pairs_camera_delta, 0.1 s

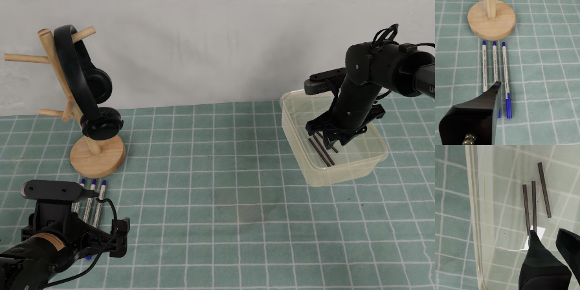R 232 -9 714, 1 53 85, 96 -23 14, 25. L -201 127 590, 12 -8 99, 99 6 -11, 99. Camera 641, -4 -60 -80

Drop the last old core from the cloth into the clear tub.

R: position x=+0 y=-22 z=-31 rotation rx=+3.2 ry=-0.8 rz=+0.5 grip=+1 | L: position x=+0 y=+0 z=+0 rotation rx=+0.0 ry=+0.0 rz=-0.1 grip=+1
